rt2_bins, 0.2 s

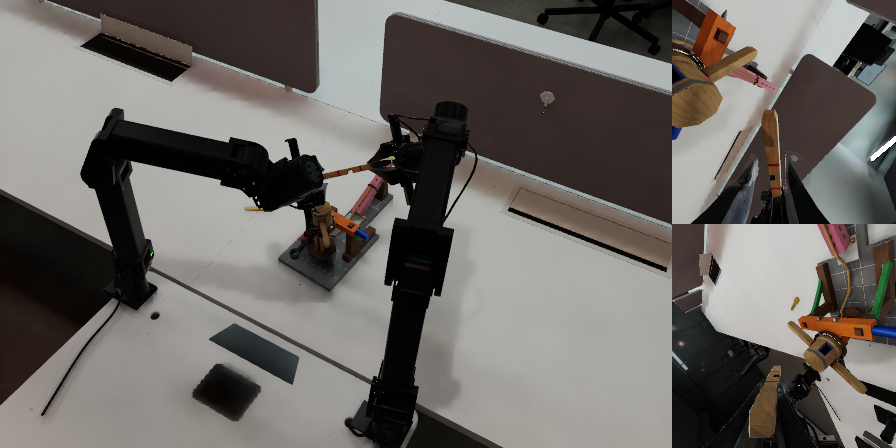R 353 -71 265, 6 81 -59, -43 -51 -74, 11. L 289 9 248, 86 -1 -50, 44 50 74, 24. Camera -491 -472 1125, 58 33 -74, 50 -86 0

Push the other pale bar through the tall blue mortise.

0 128 129 128 128 128 128 255 125 128 130 128 128 128 185
